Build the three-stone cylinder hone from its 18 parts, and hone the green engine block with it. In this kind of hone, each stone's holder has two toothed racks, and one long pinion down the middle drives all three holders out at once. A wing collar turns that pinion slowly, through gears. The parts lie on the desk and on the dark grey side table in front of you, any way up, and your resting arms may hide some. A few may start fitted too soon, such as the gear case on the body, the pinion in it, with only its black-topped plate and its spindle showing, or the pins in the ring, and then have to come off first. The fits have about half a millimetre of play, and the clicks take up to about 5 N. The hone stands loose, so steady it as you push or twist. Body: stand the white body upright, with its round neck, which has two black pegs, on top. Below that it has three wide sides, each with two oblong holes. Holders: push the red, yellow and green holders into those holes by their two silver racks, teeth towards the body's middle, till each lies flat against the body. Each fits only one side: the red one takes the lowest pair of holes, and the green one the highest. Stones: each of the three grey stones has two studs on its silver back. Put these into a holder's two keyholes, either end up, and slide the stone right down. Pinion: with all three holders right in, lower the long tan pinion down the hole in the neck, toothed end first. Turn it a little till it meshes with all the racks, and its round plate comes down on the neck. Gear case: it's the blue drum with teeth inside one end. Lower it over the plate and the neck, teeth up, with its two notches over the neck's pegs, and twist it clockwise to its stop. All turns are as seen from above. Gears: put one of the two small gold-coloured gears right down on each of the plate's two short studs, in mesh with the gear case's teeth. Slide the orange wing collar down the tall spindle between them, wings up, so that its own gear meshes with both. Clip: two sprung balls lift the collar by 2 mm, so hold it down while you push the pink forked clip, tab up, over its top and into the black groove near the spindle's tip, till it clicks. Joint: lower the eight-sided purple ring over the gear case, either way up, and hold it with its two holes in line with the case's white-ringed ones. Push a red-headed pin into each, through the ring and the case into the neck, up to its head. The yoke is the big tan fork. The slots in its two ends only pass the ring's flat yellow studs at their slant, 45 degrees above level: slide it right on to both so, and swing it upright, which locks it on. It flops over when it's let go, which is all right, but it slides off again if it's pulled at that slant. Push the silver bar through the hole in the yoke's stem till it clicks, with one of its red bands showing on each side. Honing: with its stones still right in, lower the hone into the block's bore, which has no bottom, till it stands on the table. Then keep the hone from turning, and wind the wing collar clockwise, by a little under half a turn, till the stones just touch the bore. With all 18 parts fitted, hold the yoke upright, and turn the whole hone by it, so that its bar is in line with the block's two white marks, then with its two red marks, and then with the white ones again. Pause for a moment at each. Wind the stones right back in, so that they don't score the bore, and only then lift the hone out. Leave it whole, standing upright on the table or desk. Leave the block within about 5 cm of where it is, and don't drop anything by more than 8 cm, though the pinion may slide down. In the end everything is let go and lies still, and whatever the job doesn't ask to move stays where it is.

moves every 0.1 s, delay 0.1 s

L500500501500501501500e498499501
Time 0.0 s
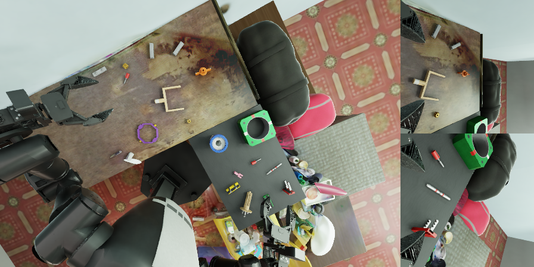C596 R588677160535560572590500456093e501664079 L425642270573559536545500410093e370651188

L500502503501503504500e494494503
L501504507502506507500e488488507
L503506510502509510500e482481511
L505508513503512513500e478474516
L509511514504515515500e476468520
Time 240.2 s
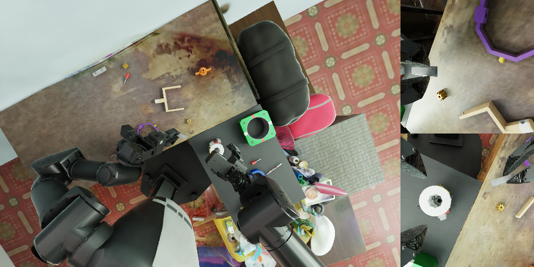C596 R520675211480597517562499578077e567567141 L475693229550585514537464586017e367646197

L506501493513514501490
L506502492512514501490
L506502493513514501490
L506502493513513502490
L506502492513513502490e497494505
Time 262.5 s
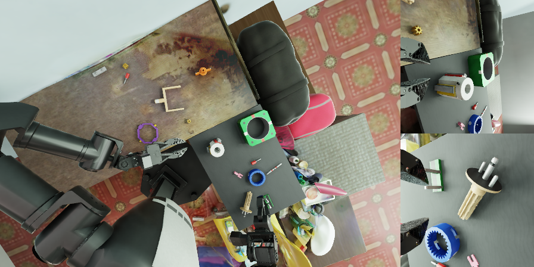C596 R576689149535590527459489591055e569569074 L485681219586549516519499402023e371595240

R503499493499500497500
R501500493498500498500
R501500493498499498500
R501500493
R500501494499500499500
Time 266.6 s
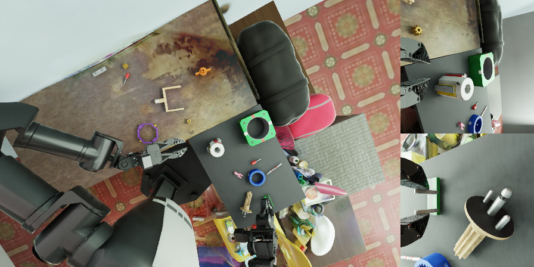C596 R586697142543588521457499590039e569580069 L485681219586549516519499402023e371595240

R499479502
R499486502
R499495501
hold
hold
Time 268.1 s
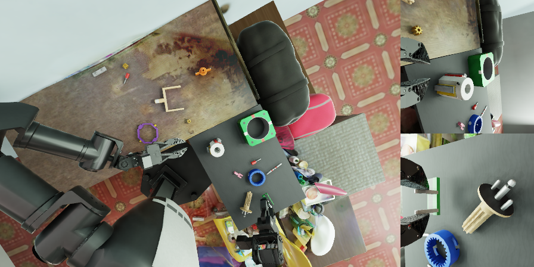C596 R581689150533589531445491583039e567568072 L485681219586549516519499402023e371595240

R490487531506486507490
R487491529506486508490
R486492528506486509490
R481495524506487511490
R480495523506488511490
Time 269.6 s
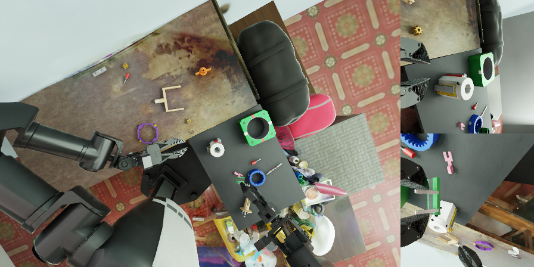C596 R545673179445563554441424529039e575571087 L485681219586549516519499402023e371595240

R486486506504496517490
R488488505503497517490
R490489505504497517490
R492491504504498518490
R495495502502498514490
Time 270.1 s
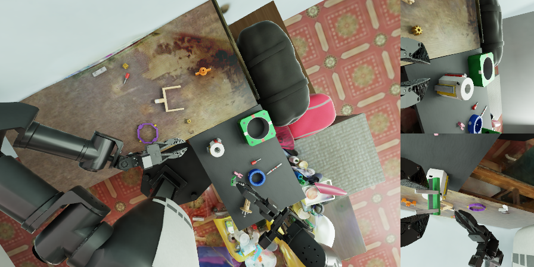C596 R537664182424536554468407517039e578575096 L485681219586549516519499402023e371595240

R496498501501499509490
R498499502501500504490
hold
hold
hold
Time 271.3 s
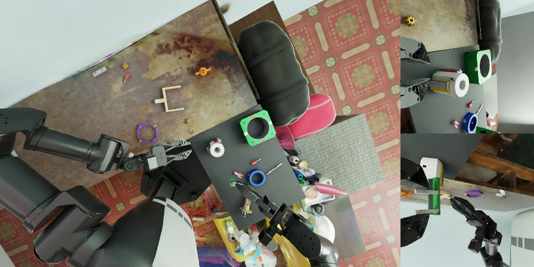C596 R536662183420526554479403515039e579579101 L492681216588546514519495402023e369606236

L552476460495508490500e515556492
L554469453495511490500e525553497
L549467449496513490500e532547500
L541467452498513491500e533538502
L529473459500511494500e530527503
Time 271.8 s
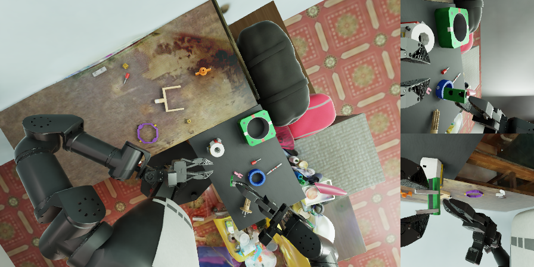C596 R536662183420526554479403515039e579579101 L516669194594533496500486401023e377630233

L518481473500508495500e520516503
L508491488500504497500e509506501
L502499497
hold
hold
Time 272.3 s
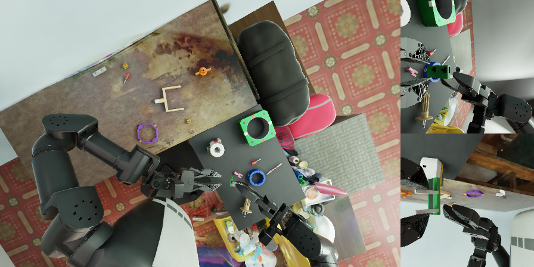C596 R536662183420526554479403515039e579579101 L522663185595528487491487401023e384637234

hold
L500499499500500500520
L500499500500500500520
L500499500500500500516
L500500500500500500506
hold
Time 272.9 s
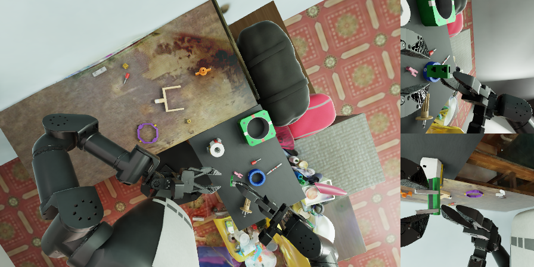C596 R536662183420526554479403515039e579579101 L522663185595528487491487401042e385637234

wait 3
L505501499
L509503498
L510503499
L509504500
L506503500
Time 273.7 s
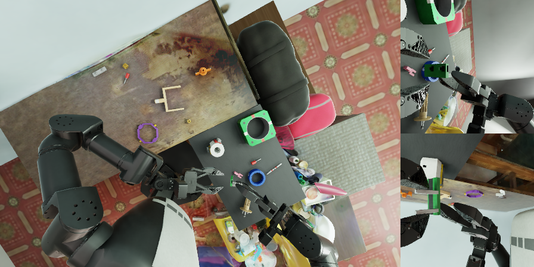C596 R536662183420526554479403515039e579579101 L525664184595528487490487401043e387640233

L505503500
L506502499
L507503499
L506502500
L505503500
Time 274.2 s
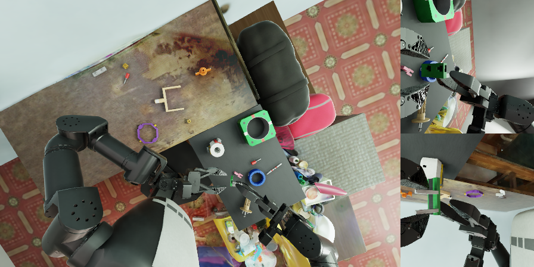C596 R536662183420526554479403515039e579579101 L528665184595528487490487401043e390643233

L505502500
L504502500
L504502501
L503502500
L503502500
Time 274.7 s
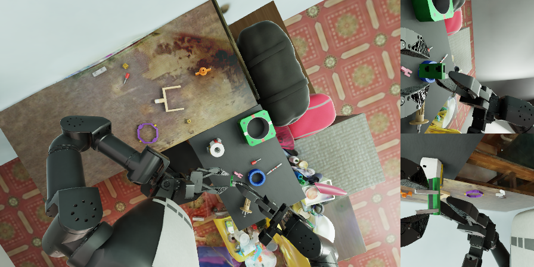C596 R536662183420526554479403515039e579579101 L530666184595528487491487401043e392644232

L503502500
L503502500
L502501500
L502501500
L503502501
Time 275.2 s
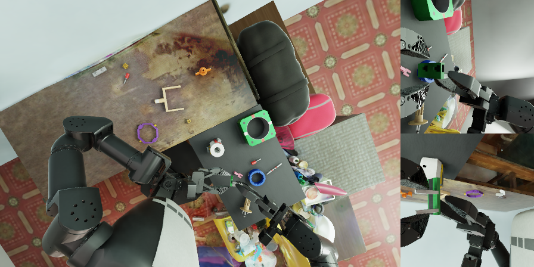C596 R536662183420526554479403515039e579579101 L531666183595528487490487401043e393645232

L503502501
L502502500
L502501499
L503502500
L503502501
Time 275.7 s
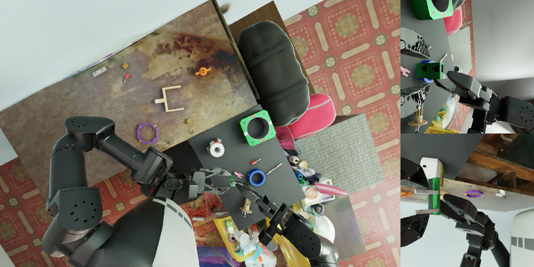C596 R536662183420526554479403515039e579579101 L532666183595528487491487401043e394646232

L502502500
L501501500500500500460
L500501500500500500460
L500501500500500500467
L500500500500500500474
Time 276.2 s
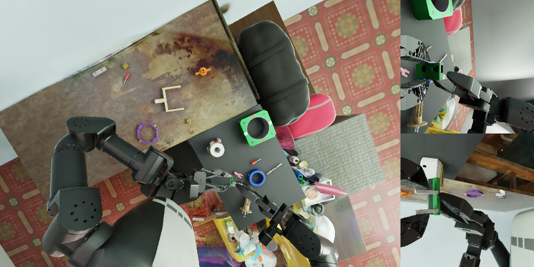C596 R536662183420526554479403515039e579579101 L533667183595528487491487401028e395647232

L500500500500500500474
L500500500500500500474
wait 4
R500500500500500500514
R500500500500500500510
R500500500500500500508
hold
hold
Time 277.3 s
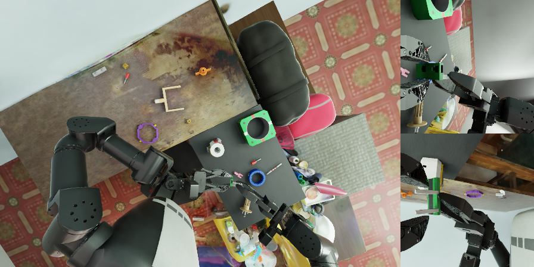C596 R536662183420526554479403515048e579579101 L533667183595528487491487401028e395647232

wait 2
R503499498
R506498496
R510498494
R511498494
R508499496
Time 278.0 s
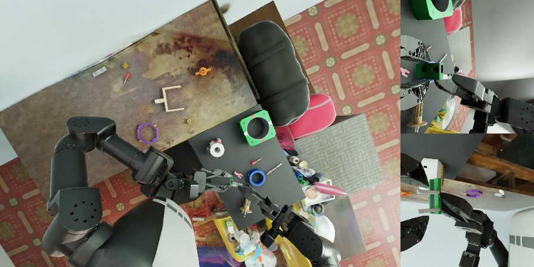C596 R538662181420526554479403515048e579579100 L533667183595528487491487401028e395647232

R506498497
R506498496
R507498496
R507499496
R505499497
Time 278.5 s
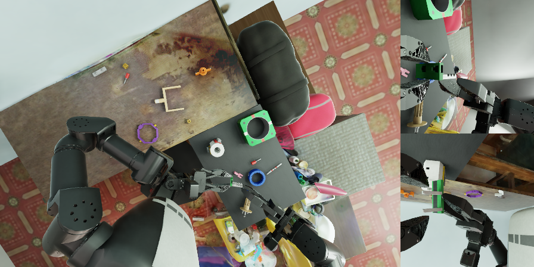C596 R541661179420526554479403515048e579578099 L533667183595528487491487401028e395647232

R505499497
R506498497
R505499498
R502500499
hold
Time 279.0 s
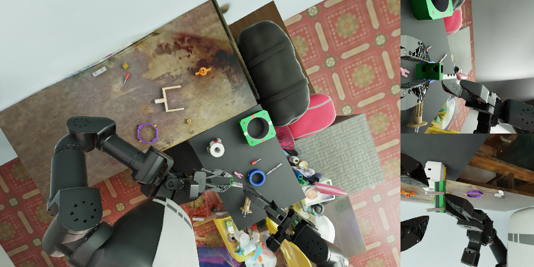C596 R543660178420526554479403515048e579578098 L533667183595528487491487401028e395647232

hold
hold
R500501500501498499530 L496504503501500501490
R499501502502497498530 L492507506501499502490
R498501504503496498522 L489508507
R497502503503496498508 L488508507501498502490
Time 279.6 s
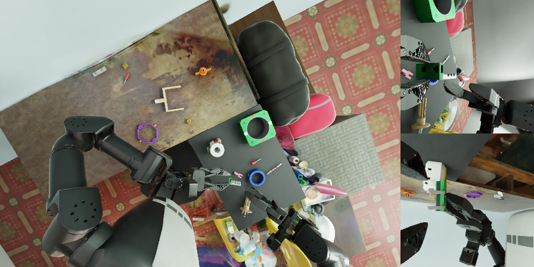C596 R543660179419526552477404512073e579578099 L531668185595529488491487401028e393645232

R498502503502497498500 L491507504
R498501502502497498500 L491506503
R498501503503496498500 L490507506501499502490
R498501503503496497500 L488510507501498503490
R498502504503496497500 L489508506
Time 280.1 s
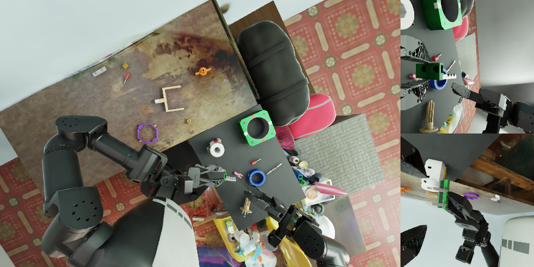C596 R542661180417527549472404507077e579578102 L527672188594532491494489401028e389642232

R497501504503495497500 L488509506501498502490
R497501503503495498500 L488510507501498503490
R498501503503497498500 L491506505
R498502502502497498500 L491506505501499501490
R497502502502496498500 L489508505501499502490
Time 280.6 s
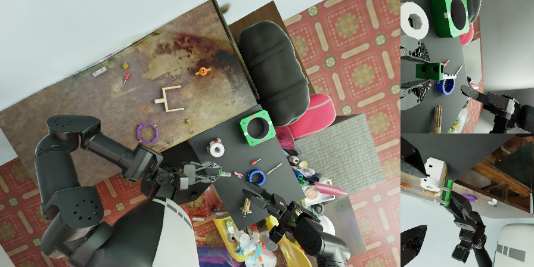C596 R541662182416529545468405500077e579578104 L522675191594535494497490401028e385639233

R497501503503496498500 L488510506
R498501503503496498500 L488508507501499502490
R497501503503496498500 L488510507501498503490
R497502504503496497500 L488509506501498502490
R497502503503496497500 L489508506501498502490
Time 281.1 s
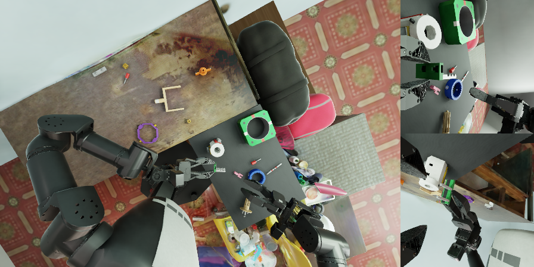C596 R540662183414531541464407494077e579578107 L516679195593538497500492400028e381635233

R498501502502496498500 L491508505
R497501502502496499500 L491507505
R498501503503496498500 L489508506501499502490
R497502503503496498500 L487511507501498503490
R497501504503496498500 L488509506501498502490
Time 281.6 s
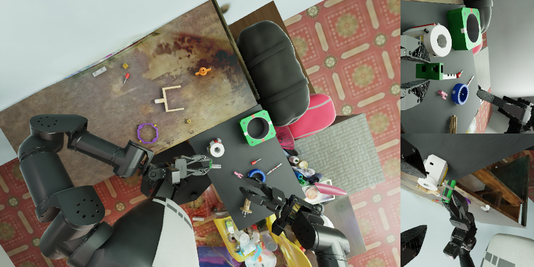C596 R539663184413532537461409487077e579578109 L512683198592540500502493400028e378631233

R497502503503496497500 L488509506501498502490
R498501503503496497500 L488510507501499503490
R497501503503496498500 L488510507501499503490
R497501502503496499500 L491507506
R498502502502496498500 L491507505501499501490
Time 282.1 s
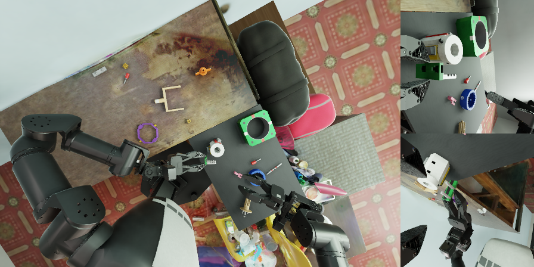C596 R538664186412534533458412480077e579578112 L507687201590543502505495400028e375627234

R497502503503496497500 L490508506501498502490
R497501504504495497500 L488510506501498503490
R496502503503495498500 L488509507
R496502504503495498500 L488510508501498502490
R497502504503495497500 L488511507501498503490
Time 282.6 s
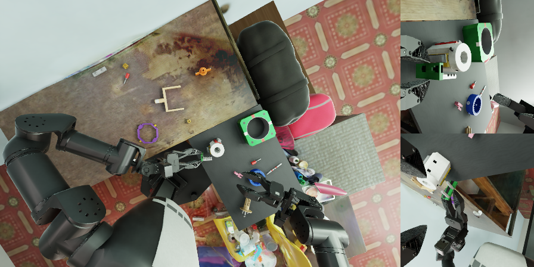C596 R537665187412537529456415472077e579578114 L502690204589545506508497400028e373624234

R498501503503496498500 L491507505
R497501504504495497500 L491508507501499502490
R496503505505493495500 L491510507501498502490
R495502507506492495500 L490510508501498502490
R496502505505493496500 L491509507501499502490
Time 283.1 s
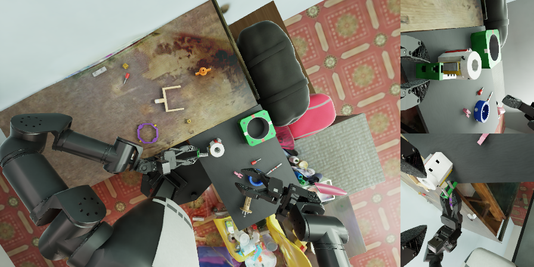C596 R536665190412541523453420462077e578577117 L498694208587548509511499401028e372622234

R495504507507491494500 L498505505
R493505510509488492500 L504502501
R491505512510486492500 L505499500
R492505511510486491500 L503499501
R492505511510486491500
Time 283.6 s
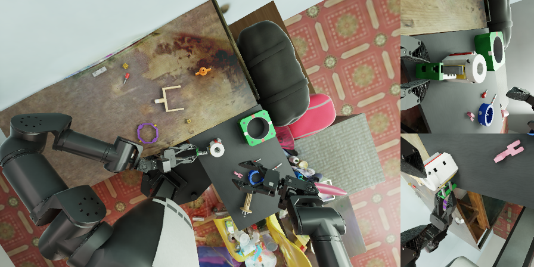C596 R534668194414550513453434442077e577577124 L497696209586549510511500401028e372622234

R492505511510486491500
R492505512510486491500
R492505511510486491500
R492505512510486491500
R493505512510486492500
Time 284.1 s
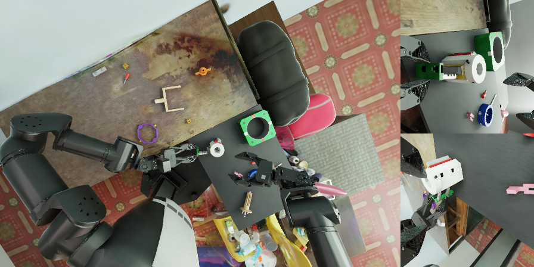C596 R530671200422563503460454420077e574575131 L497696209586549510511500401028e372623234

R496502507506492495500
R496503506506493495500
R494504507508489493500
R493502507506491495500
R494501507505492496500
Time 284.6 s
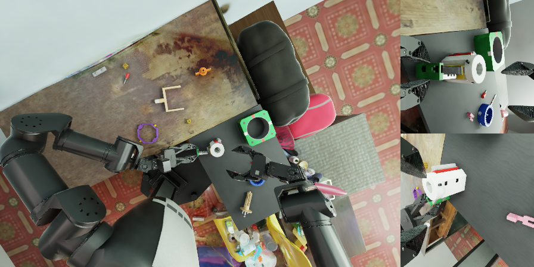C596 R528673204430571499470470409077e572574135 L497696209586549510511500401028e372623234

R495503506506491495500
R495502508507491494500
R496501505504494496500
R495500504504494497500
R496502504504493496500
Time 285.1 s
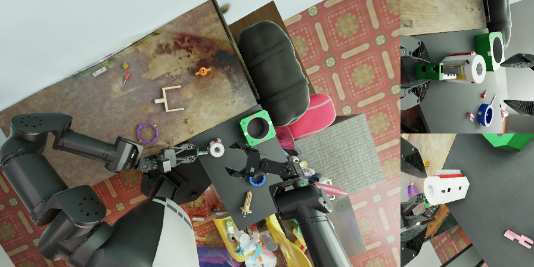C596 R527674207436577498480480404077e570572139 L497696209586549510511500401028e372623234

R495501504504493496500
R495501505504494497500
R496501504504495497500
R496501503504495497500
R496501502503495498500
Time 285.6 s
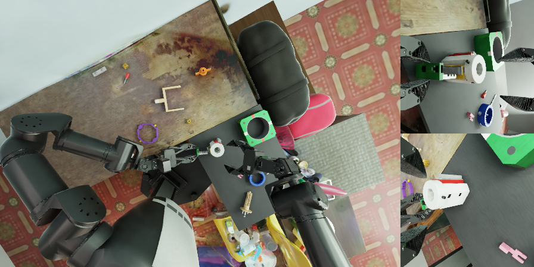C596 R526675210441581498488488401077e569571141 L497696209586549510511500401028e372623234

R496501503502496498500
R497501503502496498500
R498500503503496498500
R498500503503497498500
R497500502502497498500
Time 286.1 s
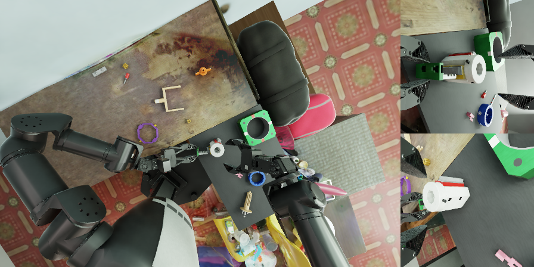C596 R525675211445583498494493400077e568571142 L497696209586549510511500401028e372623234

R496500501501496498500
R497500502502497498500
R498500502502497499500
R498500501501497499500
R498501502501497498500
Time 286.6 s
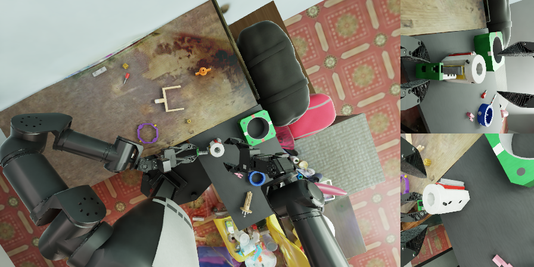C596 R524676212447585498498496400077e567570143 L497696209586549510511500401028e372623234

R497501502502497498500
R498501502502497498500e501503499
R497500501502497499500e502503499
R496501501501497500500
R497501500
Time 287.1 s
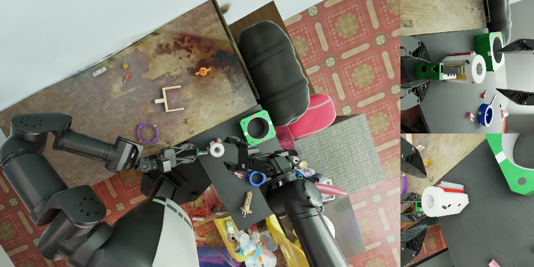C596 R524676213450586499502500400077e567570143 L497696209586549510511500401028e372623234

R498501499
hold
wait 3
R494507499
R490514499
R488518498
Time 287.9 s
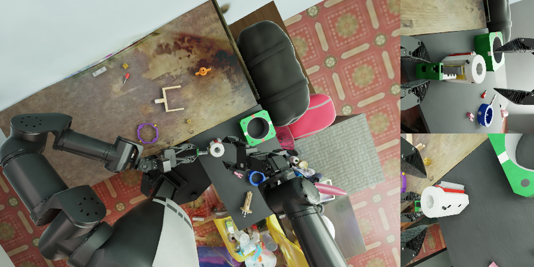C596 R522678213450587498503500400077e567571145 L497696209586549510511500401028e372623234

R489517498
R492512498
R494510498
R496510499
R496510498e504510499
